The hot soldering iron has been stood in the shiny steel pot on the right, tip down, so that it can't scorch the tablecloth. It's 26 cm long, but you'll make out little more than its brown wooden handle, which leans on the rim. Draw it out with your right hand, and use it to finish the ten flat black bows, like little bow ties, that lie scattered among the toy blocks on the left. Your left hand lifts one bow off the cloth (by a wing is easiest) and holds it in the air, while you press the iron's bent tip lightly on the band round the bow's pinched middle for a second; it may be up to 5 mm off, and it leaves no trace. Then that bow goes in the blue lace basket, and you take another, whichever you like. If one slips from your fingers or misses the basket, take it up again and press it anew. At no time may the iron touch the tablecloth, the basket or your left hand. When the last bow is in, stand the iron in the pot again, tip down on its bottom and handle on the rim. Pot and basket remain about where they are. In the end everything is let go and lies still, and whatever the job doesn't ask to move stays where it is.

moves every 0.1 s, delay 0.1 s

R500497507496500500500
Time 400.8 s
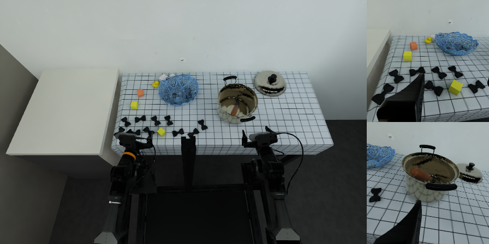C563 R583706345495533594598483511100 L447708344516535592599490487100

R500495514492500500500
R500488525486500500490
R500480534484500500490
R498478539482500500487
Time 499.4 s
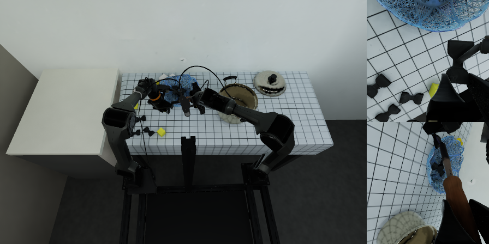C563 R510691380474579555471439574029 L474724381526596501590476463032

R503504498
R503504498
R503503499
R503503499
R503502499
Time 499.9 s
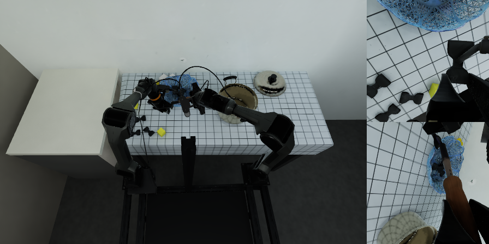C563 R510692380474579555471439574029 L474724381526596500590476464032

R502502499
R502502499
R502502499
R502501499
R502501499
R502501499
R502501499
R502501500
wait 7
R504490500
R508480501
R519477493
R528476488500502501490
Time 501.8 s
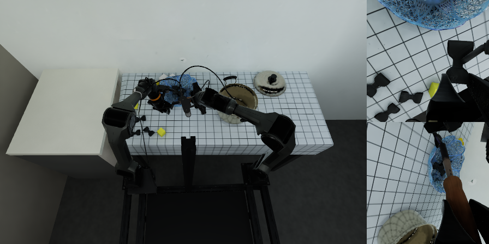C563 R513690379476581553468442575029 L474724380526596500590475464032

R529478486501503502490
R525482480501504504490
R522486474502504505490
R522490470502505505490
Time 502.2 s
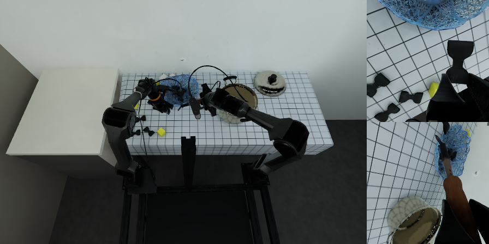C563 R525686372480582553468443576029 L474724380526596500590475464032

R521491469502505505490 L506501509501496500490
R521490469502506504490 L512501518503493501490
R513490480503505505490 L510501517502493501490
R507490488503504505490 L516504522502491502490
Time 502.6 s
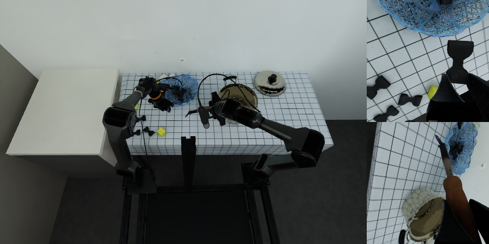C563 R532686362483583554471444577029 L475723384526596504591476467032

R503491492503503505490 L520506527503488502490
R501491494502502505490 L521507529503487502490
R499491497502502505490 L523507531504486502490
R497491501502501505490 L524507533504485502490
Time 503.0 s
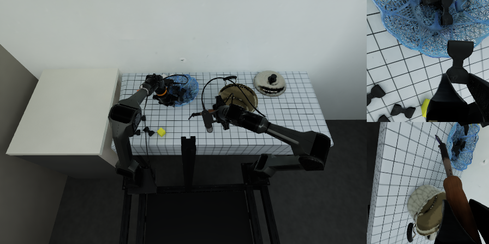C563 R536685358484582554472443578029 L482723394524597512595479479032

R495492502502501505490 L522507531504486502490
R494492502502501505490 L522511531505484503490
R494492502502501505490 L523515532505483503490
R494492503502501505490 L517513524504487503490
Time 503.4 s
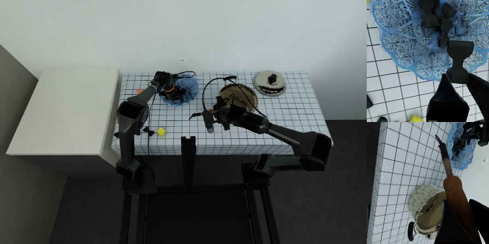C563 R536685357484582554473443578029 L489726404518596521598483494032

R494493503502501504490 L514519521503488502490
R494493503502500504490 L512523518503489502490
R495494502502500503490 L513525518504489502490
R496496501 L510520512503492502490
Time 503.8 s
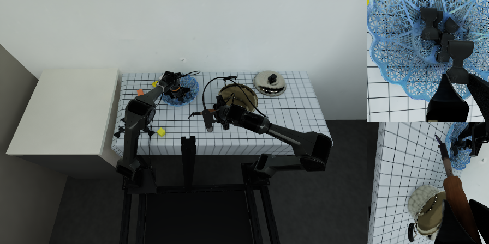C563 R535684358482581555475442577029 L493732411513596526599485507032

R498498501 L508517509502494501490
L506516508502495501490
L506516507502495501490
L506515506502496501490
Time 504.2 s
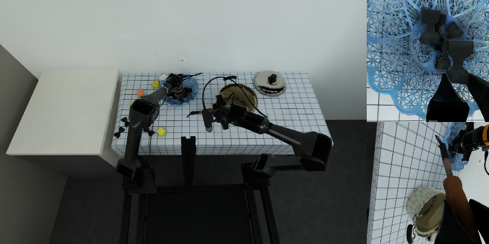C563 R534683358481581556476441577029 L495736413510595529598486513032

L505512504
L504511503
L504511503
L504512503
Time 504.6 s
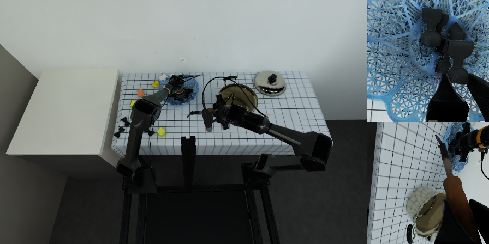C563 R534683358481581556476441577029 L495739414509595530598486515032

L504512503
L504510502500500501520
L503507501500500501520
L503505500500500501516
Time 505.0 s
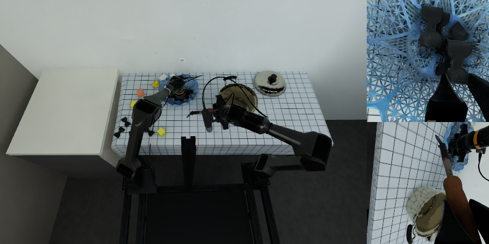C563 R534683358481581556476441577029 L496741415509595530598486515041

L503504500
L503504499
L502505499
L501504499
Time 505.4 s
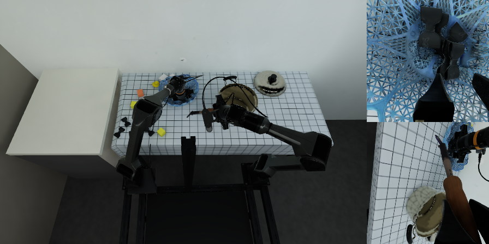C563 R534683358481581556476441577029 L496741415509595531598486515050

L501503499
hold
hold
hold
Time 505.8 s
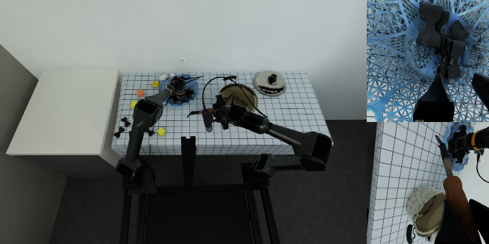C563 R534683358481581556476441577029 L496742415508595531598487515050

hold
L497489497500497500500
L494478494499494500500
L487462485497489501500
L481450477496485502500
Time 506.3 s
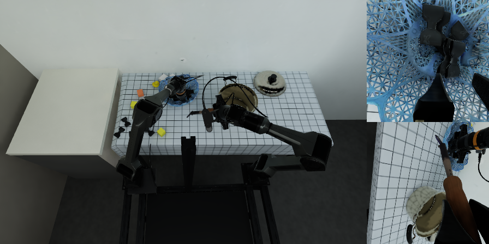C563 R534683358481581556476441577029 L496739414507595530597487519050

L476457470496484503500
L472471465496484503500
L470485463496485503500
L469495462496487503500
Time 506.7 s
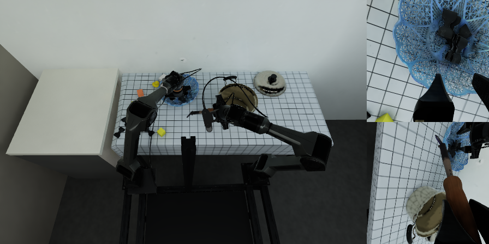C563 R534683358481581556476441577029 L489726406500596529593490535050

L469500463496488502500
L469502463497488502500
L470505465498488501500
L469506467498487501500
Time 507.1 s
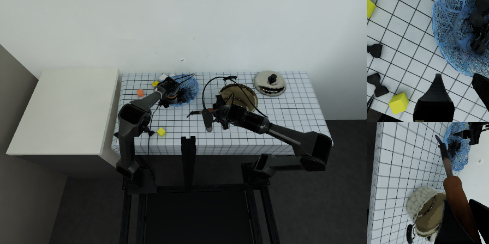C563 R534683358481581556476441577029 L480726393493597524588494548050

L469508467498487501500
L469510467498487501500
L469511467498487502500
L469512468498488502500
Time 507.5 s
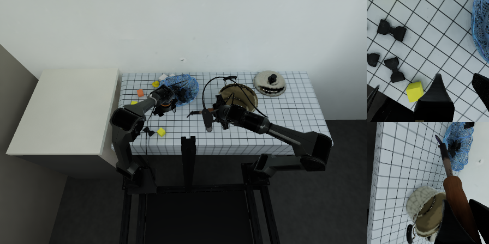C563 R534683358481581556476441577029 L470729381488597519580498560050

L469513468498488502500
L469513468499487501500
L471512470499488501500
L478508478499491501500
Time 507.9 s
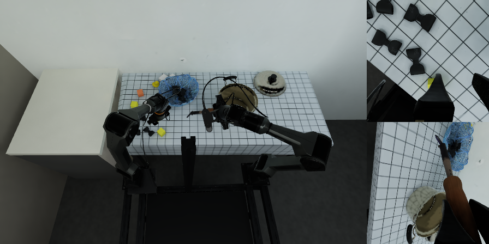C563 R534683358481581556476441577029 L461733370484597516571501570050

L482507482499493501500
L484506484499493500500
L484507484499494500500
L485506485499494501500
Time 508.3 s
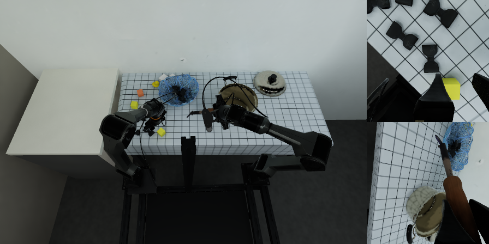C563 R534683358481581556476441577029 L457735365482597513566502575050

L487505487499495501500
L489503490499496501500
L490503491499497500500
L491502491500497500500
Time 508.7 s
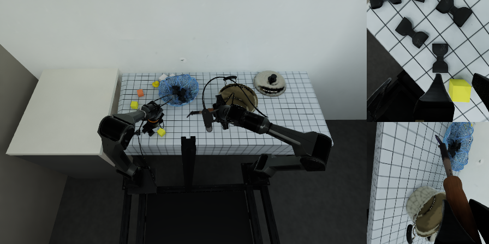C563 R534683358481581556476441577029 L455736362481597512564503577050

L491503490500497500500
L490503490499496501500
L491503492499497501500
L493502494
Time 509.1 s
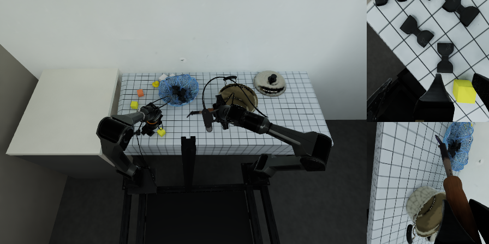C563 R534683358481581556476441577029 L453737361481597512562503578050

L495501496
L495500496
L495500496
L495500496
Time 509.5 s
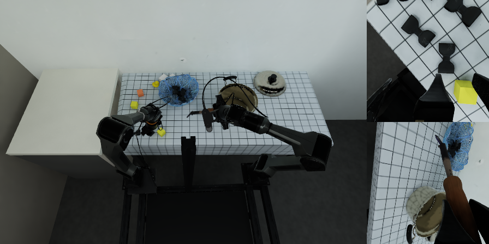C563 R534683358481581556476441577029 L453737360481597512562503579050

L496501497
L498500498
L499500499
hold
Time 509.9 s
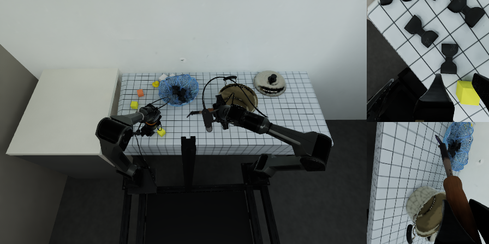C563 R534683358481581556476441577029 L452737359480597511561503579050

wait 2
L499511500500500498500
L499519499
L499522499500500497500
L500521499
L500519500
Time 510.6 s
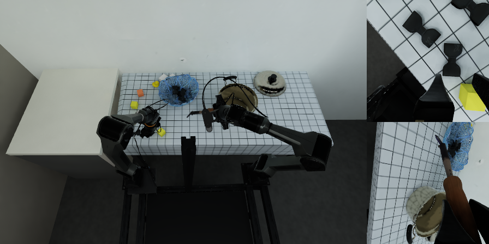C563 R534683358481581556476441577029 L452742359483598512561500579050

L500517500
L500515499
L499513499
L499512499
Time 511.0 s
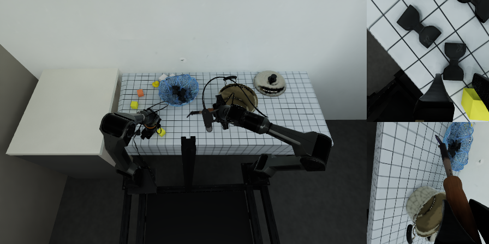C563 R534683358481581556476441577029 L452746359484598512561500579050

L500511499
L500510498
L500508498
L500507498
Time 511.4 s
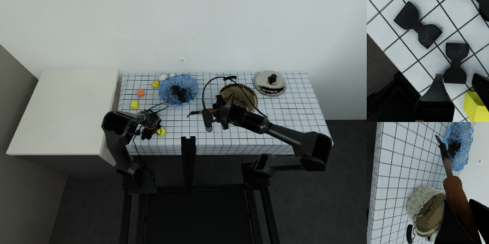C563 R534683358481581556476441577029 L451748360484598513561500580050

L500505498
L500504498
L500504498499501500496
L500504498
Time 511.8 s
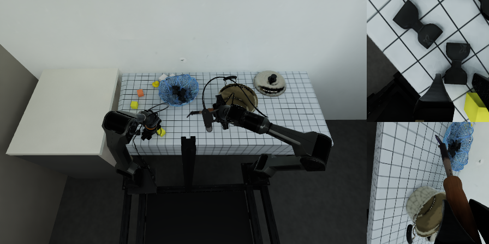C563 R534683358481581556476441577029 L451749359484598512561500580049

L500503498499500500494
L500502499
L500501500499500500495
hold
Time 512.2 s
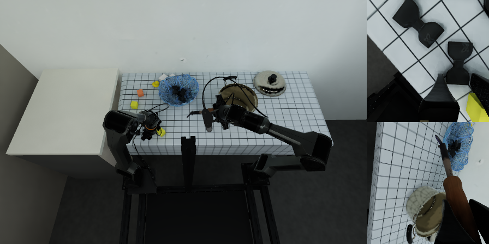C563 R534683358481581556476441577029 L451750359484598512561501579042

L500500500500500500460
L500500500500500500460
L500500500500500500467
L500500500500500500467
